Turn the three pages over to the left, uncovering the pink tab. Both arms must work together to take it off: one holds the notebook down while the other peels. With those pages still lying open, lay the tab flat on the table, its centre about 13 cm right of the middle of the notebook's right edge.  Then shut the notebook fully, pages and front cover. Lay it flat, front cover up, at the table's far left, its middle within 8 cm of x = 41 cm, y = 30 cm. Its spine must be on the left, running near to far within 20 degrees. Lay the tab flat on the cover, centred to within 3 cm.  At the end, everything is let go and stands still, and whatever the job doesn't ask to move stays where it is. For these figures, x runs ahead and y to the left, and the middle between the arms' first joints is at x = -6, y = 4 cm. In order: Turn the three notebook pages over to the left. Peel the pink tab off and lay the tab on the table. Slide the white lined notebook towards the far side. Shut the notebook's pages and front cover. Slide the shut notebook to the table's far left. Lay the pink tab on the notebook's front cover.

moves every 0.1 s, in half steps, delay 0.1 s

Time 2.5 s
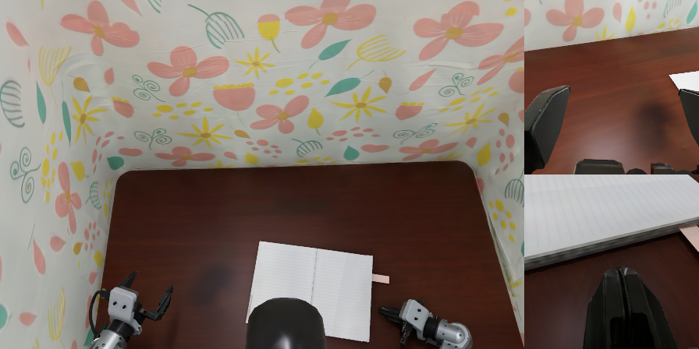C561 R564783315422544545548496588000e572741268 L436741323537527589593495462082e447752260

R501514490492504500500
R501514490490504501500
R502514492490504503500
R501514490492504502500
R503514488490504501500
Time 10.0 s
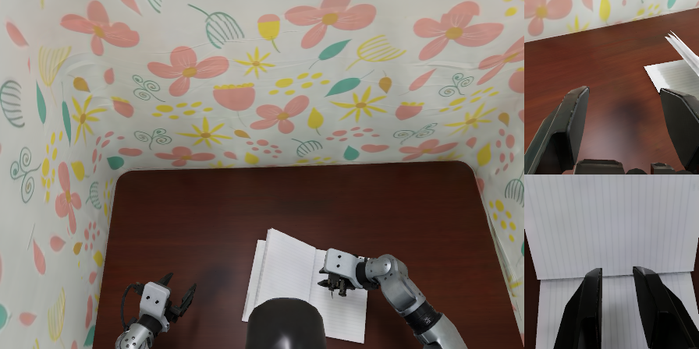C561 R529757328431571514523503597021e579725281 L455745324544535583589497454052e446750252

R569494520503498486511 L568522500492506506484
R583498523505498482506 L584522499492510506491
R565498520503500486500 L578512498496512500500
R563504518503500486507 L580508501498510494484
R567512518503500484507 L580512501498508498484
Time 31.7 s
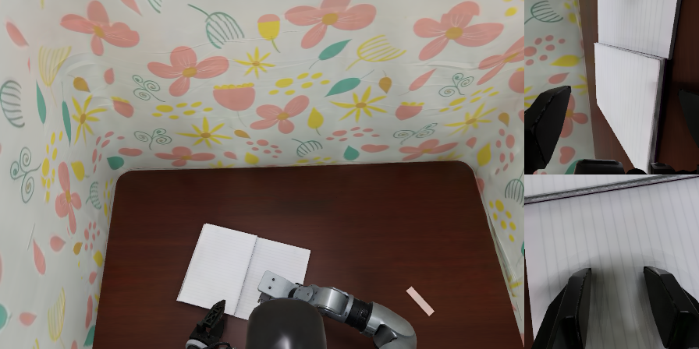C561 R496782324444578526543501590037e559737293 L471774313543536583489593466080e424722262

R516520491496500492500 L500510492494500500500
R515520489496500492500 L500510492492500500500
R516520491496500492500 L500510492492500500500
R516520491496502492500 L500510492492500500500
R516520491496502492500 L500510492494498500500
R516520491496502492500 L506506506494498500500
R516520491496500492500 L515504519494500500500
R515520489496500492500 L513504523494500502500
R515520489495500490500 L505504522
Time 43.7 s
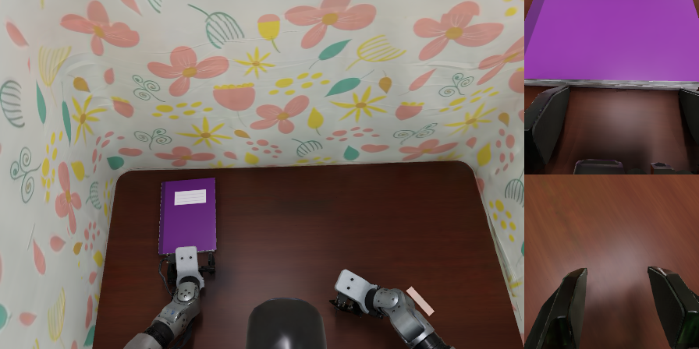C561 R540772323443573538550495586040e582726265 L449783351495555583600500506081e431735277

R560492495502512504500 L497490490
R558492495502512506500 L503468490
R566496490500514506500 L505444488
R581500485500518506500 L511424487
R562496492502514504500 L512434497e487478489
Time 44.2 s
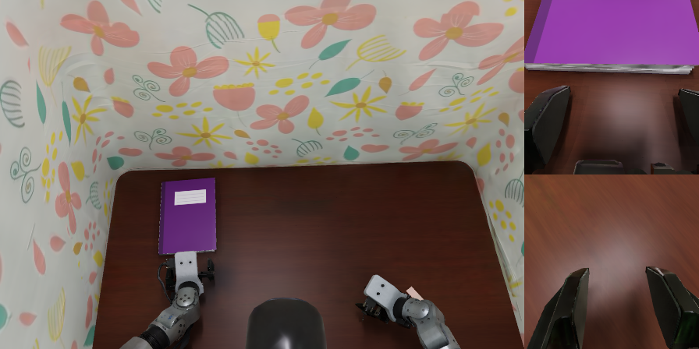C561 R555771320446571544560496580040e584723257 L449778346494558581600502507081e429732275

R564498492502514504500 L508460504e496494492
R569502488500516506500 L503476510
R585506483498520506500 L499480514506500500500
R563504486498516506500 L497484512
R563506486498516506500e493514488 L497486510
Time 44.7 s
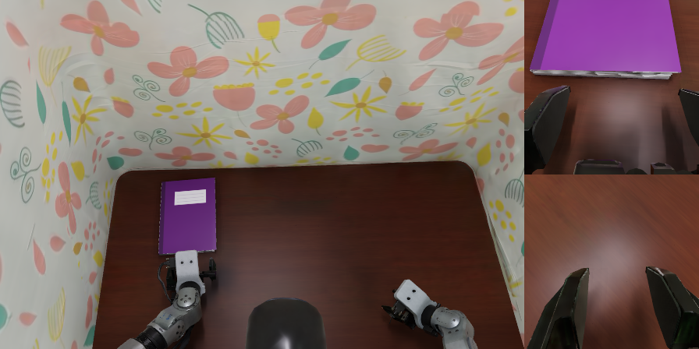C561 R570771319450570551568496573040e584722253 L451775345494558581600501506081e428729273

R569512484498516506500e492520492 L497486510
R581518479498520504500 L496488508
R569514482496516502500 L498492506
R553520485496514502500 L498494504
R543526488496512502500
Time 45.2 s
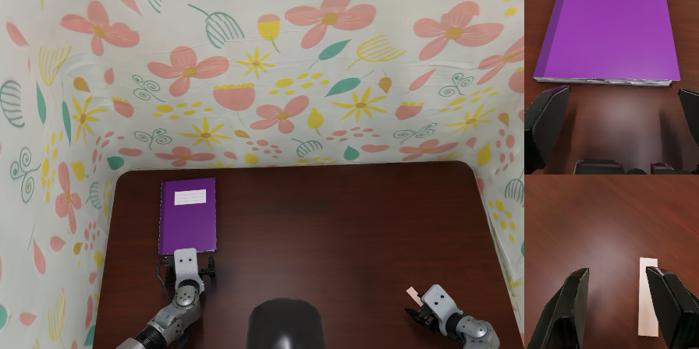C561 R583772317453567557576498565040e582725253 L450773346494556582600500507081e428729274

R537532486496510502500
R529532482494508502500
R523528483494506502500
R519524483494506502500
R515522485494506502500
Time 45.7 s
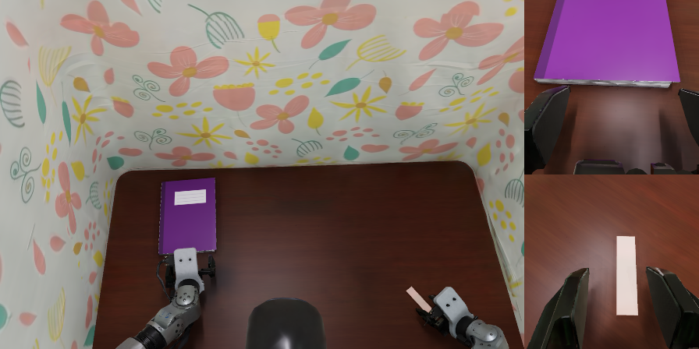C561 R589776317456566560580498561040e582728256 L450773346494556583600500507081e427729274

R513522485494504502500
R511520485494504502500
R511520485494504502500
R509518483494504502500
R505516486
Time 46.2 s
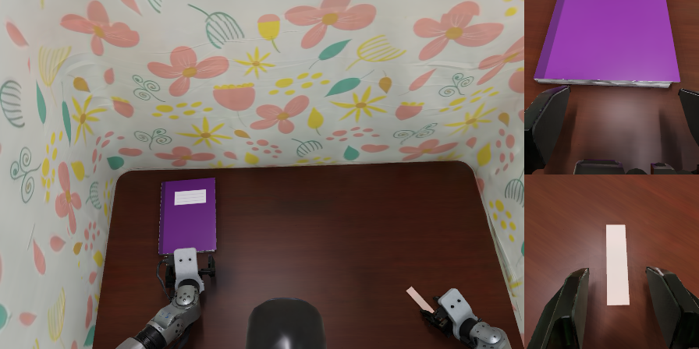C561 R592778317457566562581499558040e581729258 L450773346494556583600500507081e427729274

R501514486
R499512488
R497512486
R497512486
R497510488
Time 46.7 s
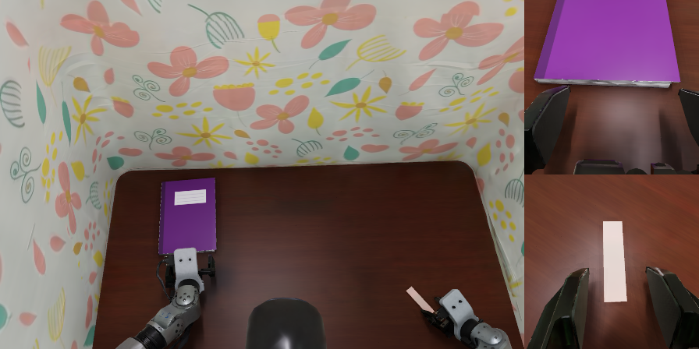C561 R592779316457567561582499558040e581729258 L450773346494556583600500507081e427729274

R498508492
R500504494
R502504494
R502502496
R502500500
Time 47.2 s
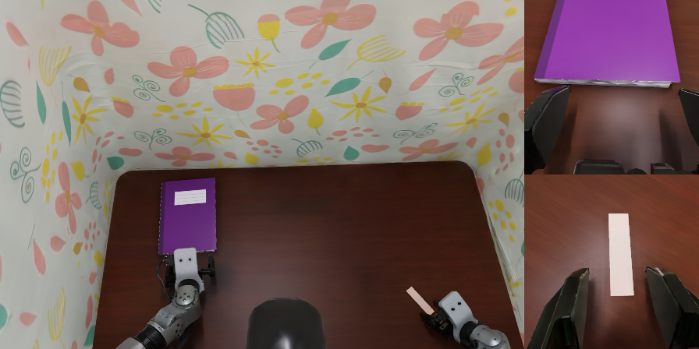C561 R592780315457567560582501558040e581730258 L450773346494556583600500507081e427729274

hold
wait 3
R500510506
R501522512
R502526506500500498493
R502526496496500498493
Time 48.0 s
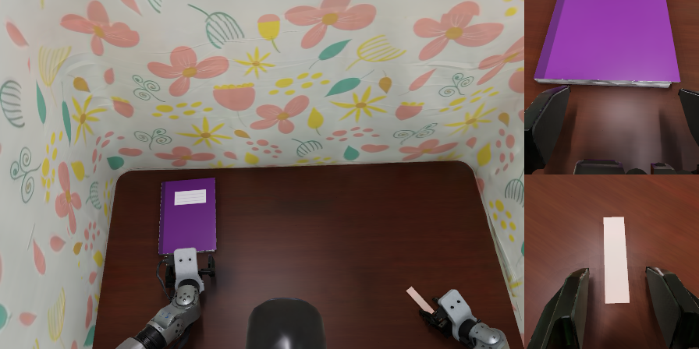C561 R592782318457566561582500557037e580731260 L450773346494556583600500507081e427729274

R502518492496498498487
R498510496498498500490
R498508496498498500482 L508498496500516500495
R498506494498498500486 L516494491500532500495
R498506494498500500490 L525490485500542502490
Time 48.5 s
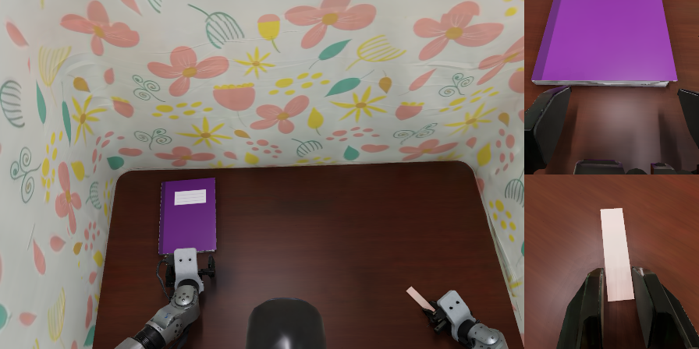C561 R593783317457566561582500558017e580732263 L451773346501557582600500499078e427727273

R498506496498500500492 L537488484502544500493
R498506496496500500492 L543486482502544500490
R498506496496500500492 L543486482502546500493
R498492496 L541488482500546500490
R498480498 L541490480500546500493
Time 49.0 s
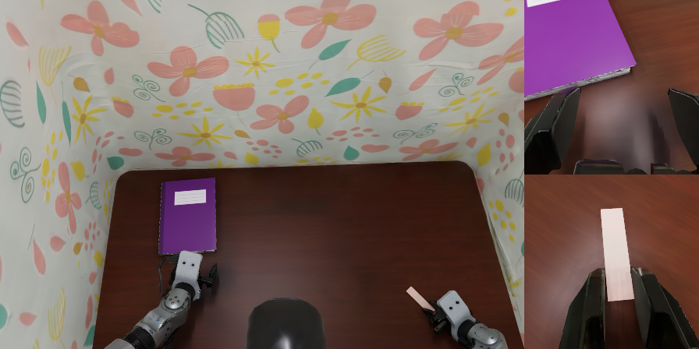C561 R592783317457567561582500558017e580731262 L459770342528557578594500466063e425721272

R480456501500488500490 L539494482500542500490
R465436512504478502490 L535496482500540502493
R465434520508476500490 L523500487500530502500
R449448525508476502490 L517502487498526504493
R437460524506478500490 L517502489498526502494
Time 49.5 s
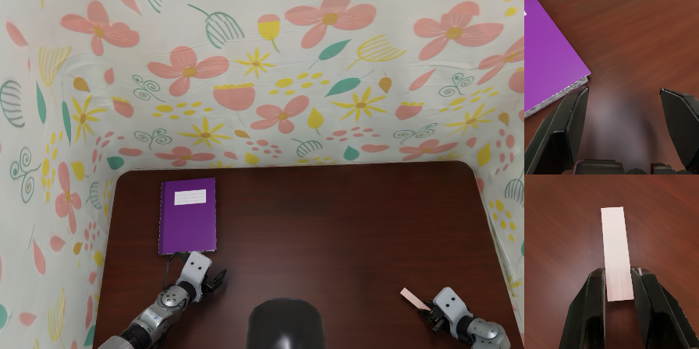C561 R586776316450569552574503568017e582727257 L467768339549556567581499442051e424718273

R423462524506476500490 L521502489498528502500
R445470521506484500490 L512506491498518502500
R443476521506482502490 L514506491498520502493
R437478522506480500490 L518506491500522502493
R421478525506476500490 L521504489500528502500
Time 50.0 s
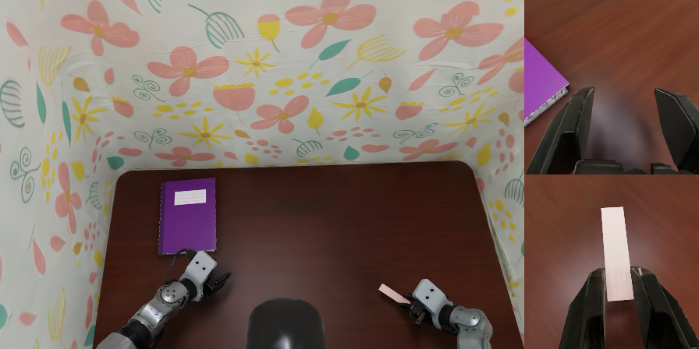C561 R572772319441568545562503578017e583726257 L471767338560555557570499428042e425719274

R445482519504482498490 L514506491498518502500
R445486517504482498490 L514506491498518504500
R437488520504480498490 L518508491498522502500e506520506
R421486523504476500490 L524508491498528502500e507524510
R445490515504482500490 L512504497500518502500
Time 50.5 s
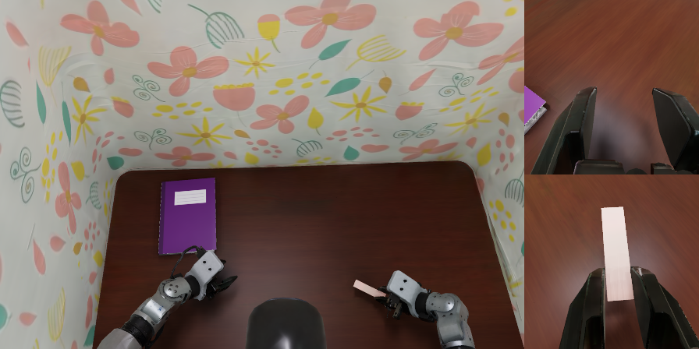C561 R557770323435567535549502587017e583726261 L477767335570555545555498417041e426721276

R443494513502482500490 L510504497500518504500
R435492518504480500490 L516504495500522502500
R417490523504476500490 L524506495500528502500
R445494513504484498490e486520527 L514510493498518502500
R445496513502484498490e484522531 L514512493498518502500
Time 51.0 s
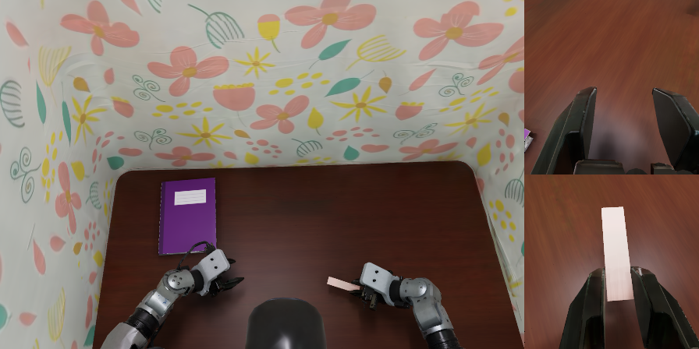C561 R543769326430567525536502593017e581729269 L481767335576555534541499409041e427724280

R437494518504480500490 L518510493498522502500
R421492523506474500490 L524508495500528502500
R445498511502482500490 L514510495498518502500
R447500513502484498490 L514512495498518502500
R437498518502482500490 L520510497500522502500
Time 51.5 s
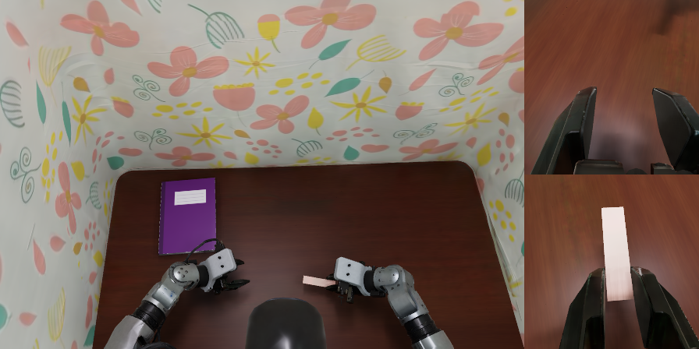C561 R530770328428567516523503597017e576733278 L485768333580556521527498404041e430727284

R423494520504476500490 L524508499500526502500
R447498513502482500490 L516510497500520502500
R457498512502486498490 L512510497498516502500
R461496514504488500490 L512510497500514500500
R457494516504488500490 L514506499500514500500
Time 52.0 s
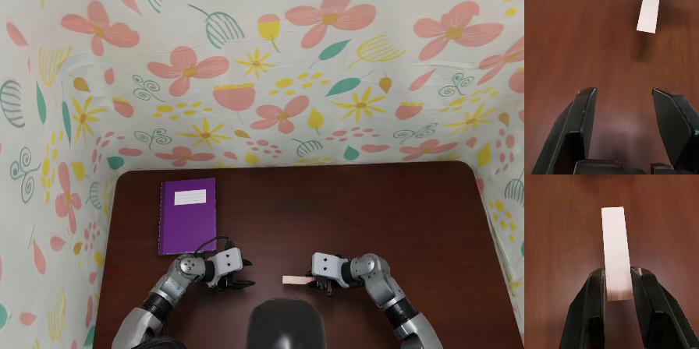C561 R517770331426567505510503599017e570735285 L489769333583556508511498401041e433729288

R467494514504490502490 L510506499500512500500
R471492512506490502490 L508504502500510502500
R475490511506492502490 L506504502500508502500
R477488511506492502490 L508504500500508500500
R479486511506494502490 L508504500500506500500
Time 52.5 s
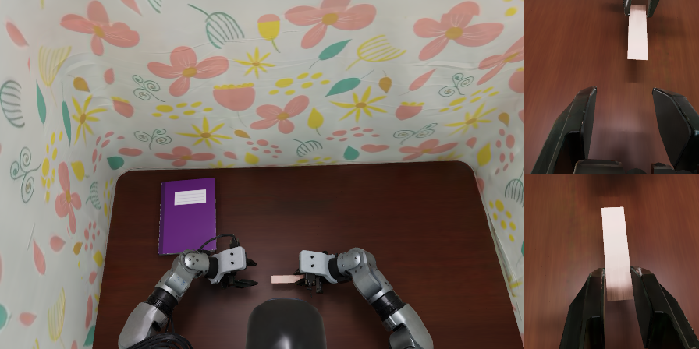C561 R512771332426568501504504600017e566735290 L490770333583556502504498400041e435730290

R481486511506494502490 L508502502502506500500
R479486513506494504490 L506502502502506500500
R481488513506494504490 L506502502
R485486511506494502490 L504502502
R488486509506496502490
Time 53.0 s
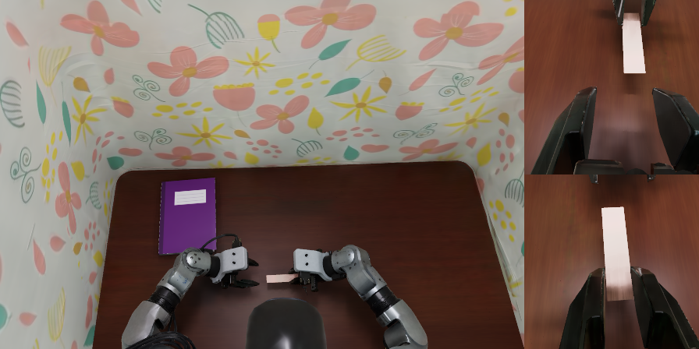C561 R509772332426568499502504600017e564735291 L491770333583556500502498400041e436731291

R492484508506498502490
R492484508506498504490 L504498500
R492484508506498504490
R492484508506498504490
R492486508506498504490
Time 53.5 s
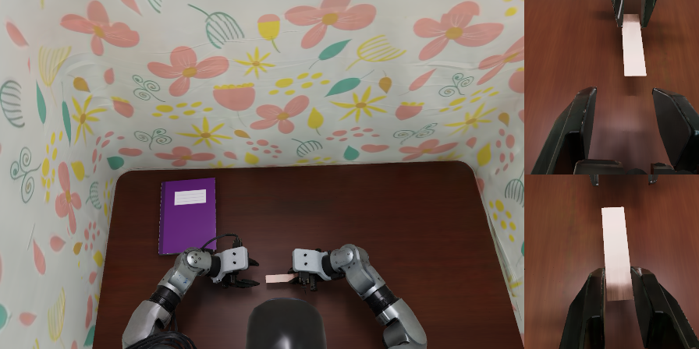C561 R509771332426568499501503600017e564735292 L491770333583556500501498400041e436731291

R494490506
R496492504
R498496502
hold
hold
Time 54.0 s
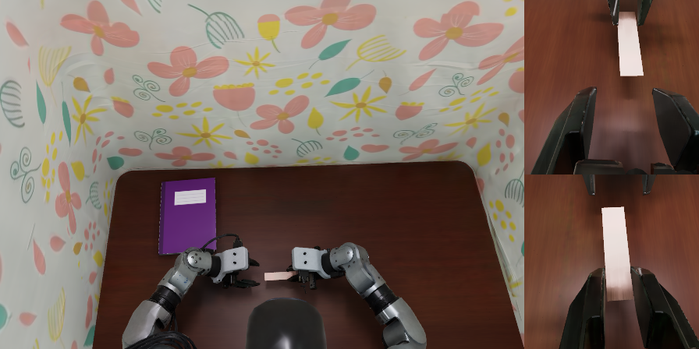C561 R508770333426567499500501600017e564735292 L492770333583556500501498400041e436731291

hold
L524508495500494500500
L547516487500488500500
L551516487498490500492
L542512492498496500492
L522508499498498502485
L512504499500500502489
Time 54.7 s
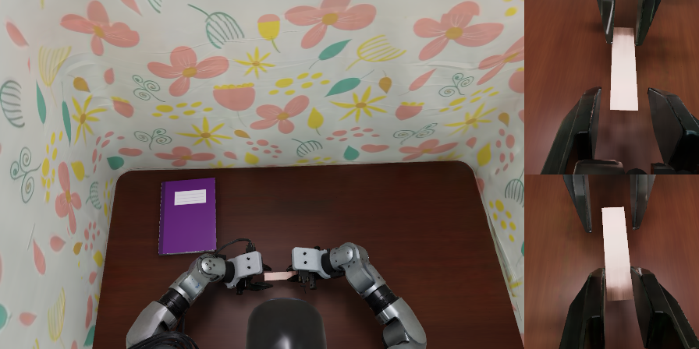C561 R508770333426567499500501600017e564735292 L500772331583556504505498400030e438733291

L504504500500500502481
L502502500500500500486
L502502498498500500492
L502502498498500500494
L502502498498500500494
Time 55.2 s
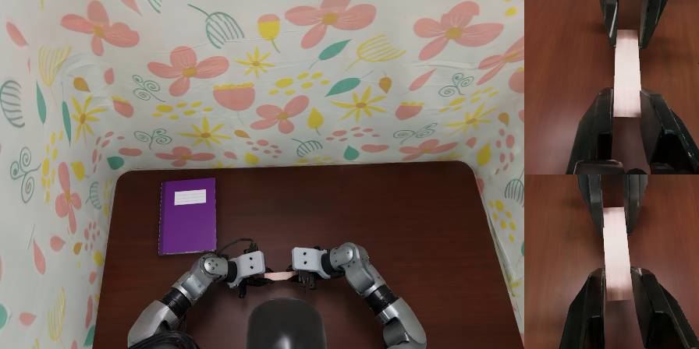C561 R508770333426567499500501600017e564735292 L500772332582557505506499400017e438733292

L502502498498500498494
hold
hold
R500500500500500500514
R500500502500500500508
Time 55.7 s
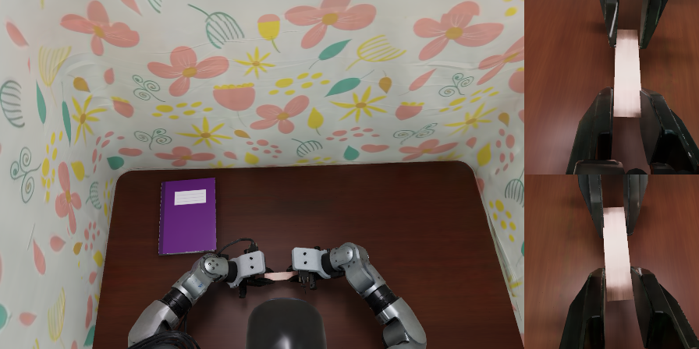C561 R508770333426567499500501600019e564735292 L501772332582557504506499400017e438733292

R502500500500500500521
R504500498498500500515
R524498499498500498513 L492490502
R542494502498500498505 L488484501
R556464501498500500507 L482456499
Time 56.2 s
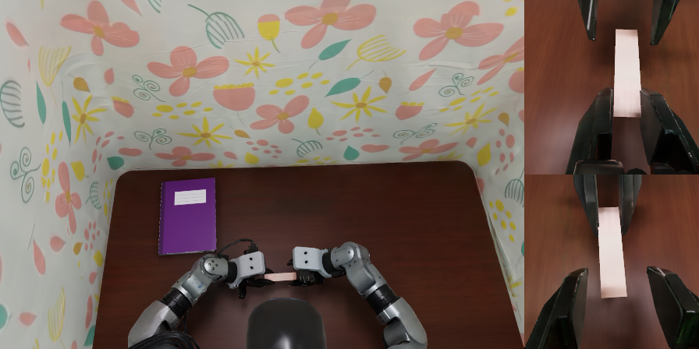C561 R511769334426568500500500600043e565734292 L499772332582557504506499400017e437732291

R562438500498502502505 L482432499
R542450498 L486444499
R516474497 L500468498
R502494496 L504490498
R504500496 L502494502
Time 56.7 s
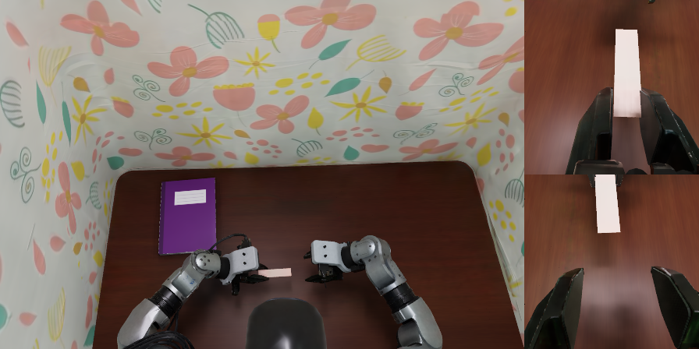C561 R518761334426567501500500600048e570730291 L497764331582557504506498400017e435728291

R504500498 L500494502
L500494502
L500496502
hold
hold
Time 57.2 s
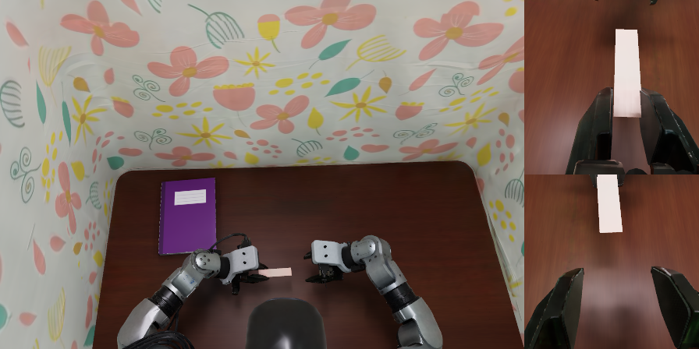C561 R519761334425567500500500600048e571730289 L497764332583556504506498400017e434728290

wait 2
R520496495500514502500 L485498513500484502490
R535490490502528506500 L469496526500468502490
R553478483505536510506 L450496541500458500490
R559468483509534512506 L443496549500458498490
R546470491509524510500 L454496541502470498490
R546468491509524510500 L448500543500468500490
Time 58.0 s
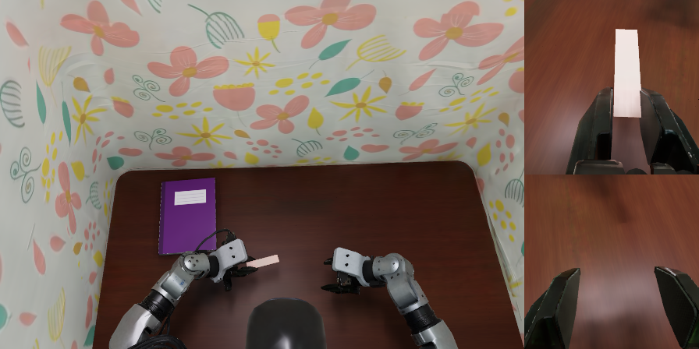C561 R531760330425564517523502597053e578730278 L488763339579557524530498405017e431726287

R553470489509528512500 L443504547500466500490
R549474489506524508500 L448504541500470500490
R548468493510524507500 L444506543500468500490
R557468489510528507500 L438508546500464500490
R549476489506524508500 L446508539500468500490
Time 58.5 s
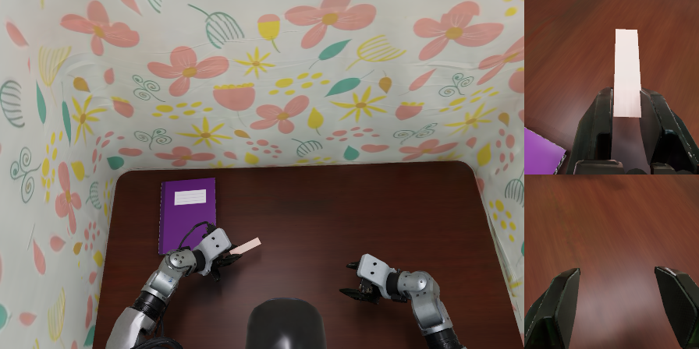C561 R543756326426559534543502590053e582728266 L478763348572556541551498414017e431726286

R552468493510524507500 L442510541500468502490
R559470489508528508500 L436512546500464502490
R553478487506524506500 L446512537498468502490e506516498
R526480499508512504500 L446512539500468500490e508518502
R506488504506504502500 L434516544500464502490
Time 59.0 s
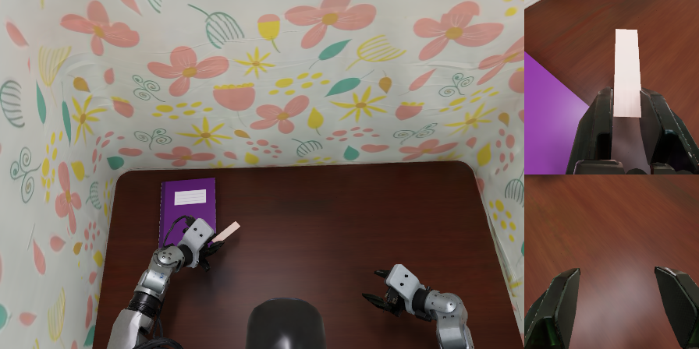C561 R553751323431554548558501582053e583726255 L468765356562556555568497427017e431728286

L438516538500468504490
L440518537500468504490
L436522544500464504490
R500504498 L446520535500470504490
L440526535498468504490
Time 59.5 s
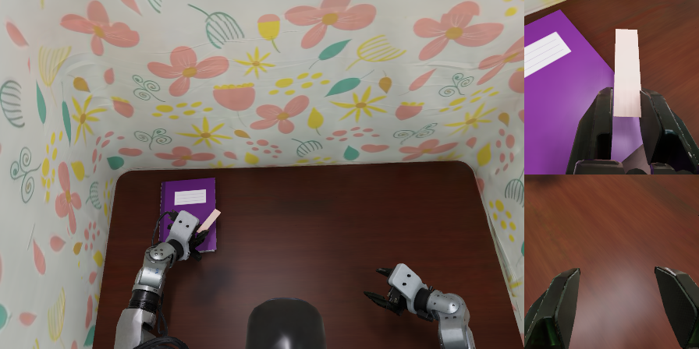C561 R553751324431553549558501581053e582726255 L456768364546556569584497446017e434730288

L434528540500464504490
L446526533500470504490
L442536529498468506490
L440544533498466506490
L453540527498472504490
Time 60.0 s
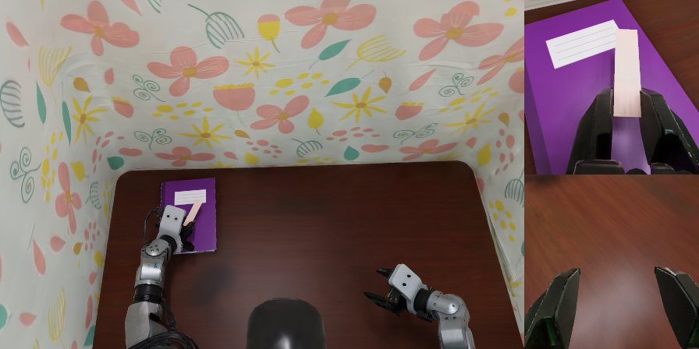C561 R553751324431553549558501581053e582726255 L446774373529556577594496467017e438733292

L464536508498484506490
L480530497498494506490
L494524498
L496518500500502506490
L498512500500502506507
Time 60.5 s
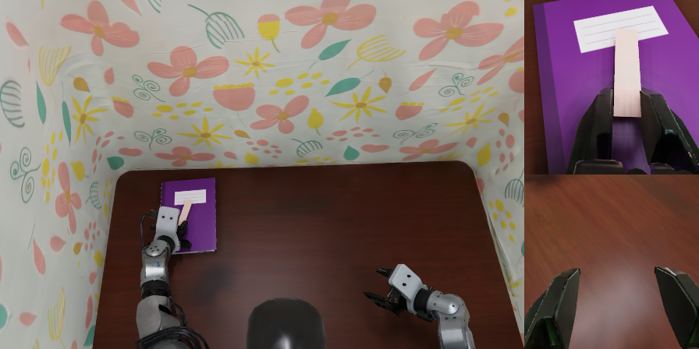C561 R553751324431553549558501581053e582726255 L442779374522556580597497476017e443734296

L498510498498502506500
L500506496498504506514
L500506496498504506514
L500506498498504506515
L500504498498502506508
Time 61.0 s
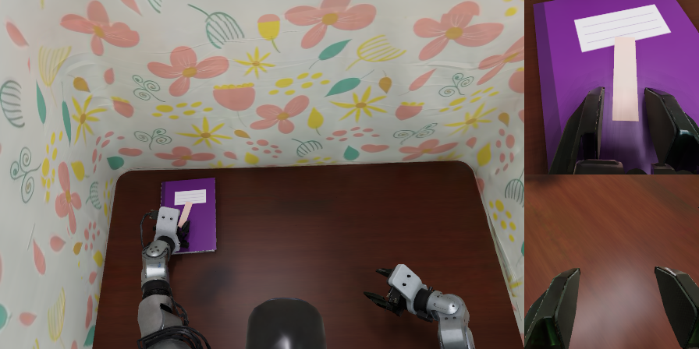C561 R553751324431553549558501581053e582726255 L441780374522556580597498475033e443734296

L500490498
L502472498
L501448486
L505432476
L510428471
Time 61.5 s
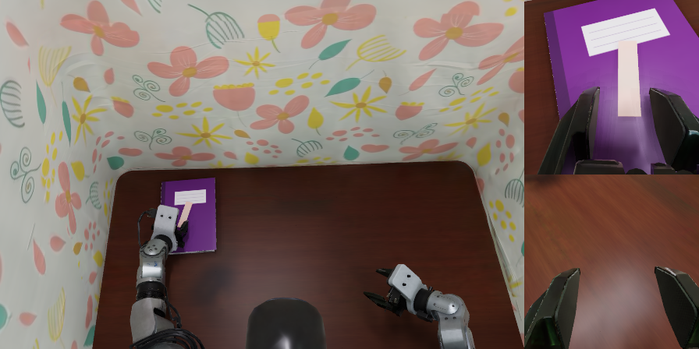C561 R553751324431553549558501581053e582726255 L439773371519559579597502475037e438732292

L519434477502502494500
L515444481502502494500e481492475
L507454484502500494500e487496481
L501460488
L495466490
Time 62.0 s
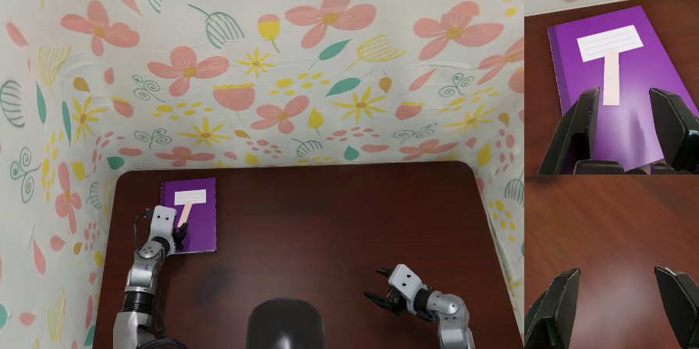C561 R553751324431553549558501581053e582726255 L442764366522559578596500473037e432729286

L500472492
L502476494
L500478494
L498480494
L498482494
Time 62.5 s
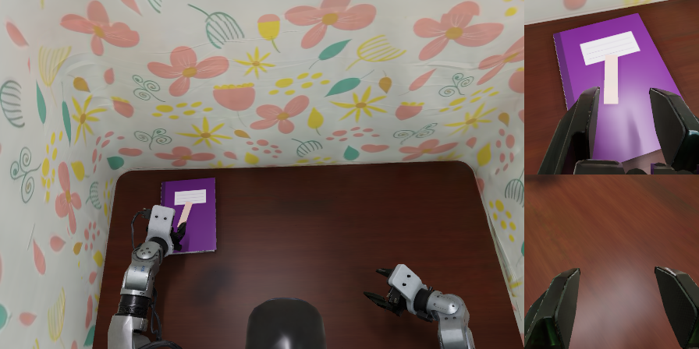C561 R553751324431553549558501581053e582726255 L442760365522558578596500473037e430728284

L498482494
L498486496
L498490498
L498494500
L496494500
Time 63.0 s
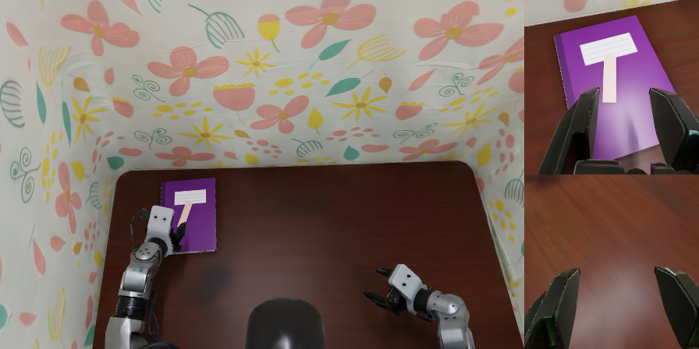C561 R553751324431553549558501581053e582726255 L442758364522558578596499473037e430727283

L496494500
L496494502
L496496500
hold
hold
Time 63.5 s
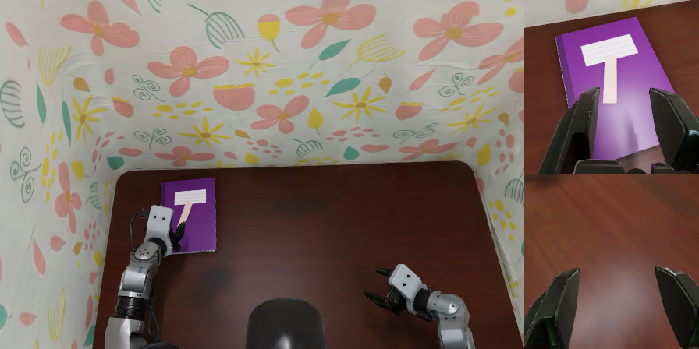C561 R553751324431553549558501581053e582726255 L442757364522558579597499474037e430727283

hold
hold
hold
hold
hold
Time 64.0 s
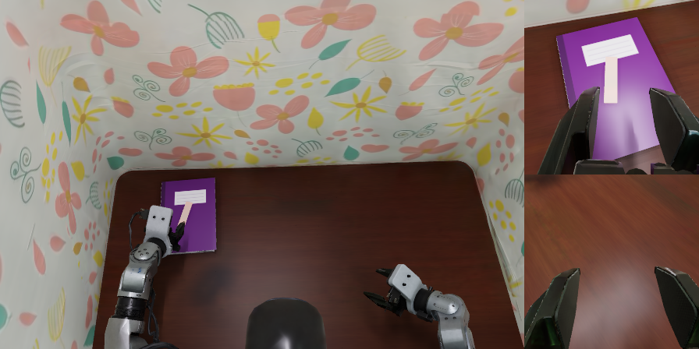C561 R553751324431553549558501581053e582726255 L442757364522558579597499474037e430727283

hold
hold
hold
hold
hold
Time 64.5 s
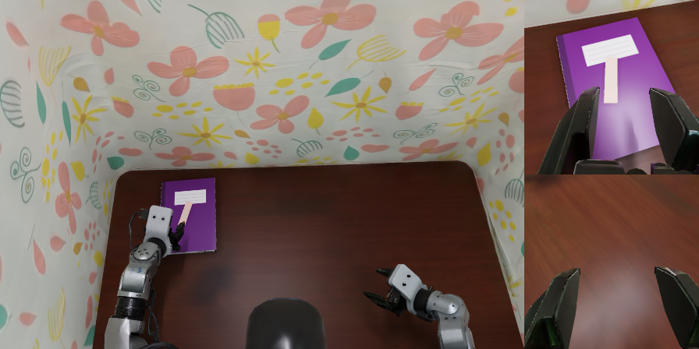C561 R553751324431553549558501581053e582726255 L442757364522558579597499474037e430727283

hold
hold
hold
hold
hold
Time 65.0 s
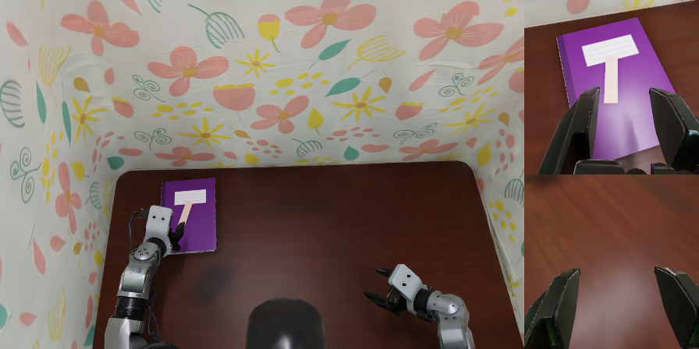C561 R553751324431553549558501581053e582726255 L441757364522558579597499474037e430727283

done
